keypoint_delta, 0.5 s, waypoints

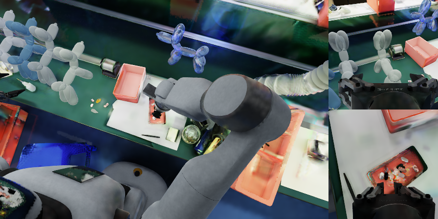R -31 900 296, -15 98 9, 52 0 85, 22. L -576 691 359, 52 60 61, 76 2 -65, 102. Camera 966, 0 94 33, 100 0 0

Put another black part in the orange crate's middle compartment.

R492549505506500504499500492 L500500500503500497497500503
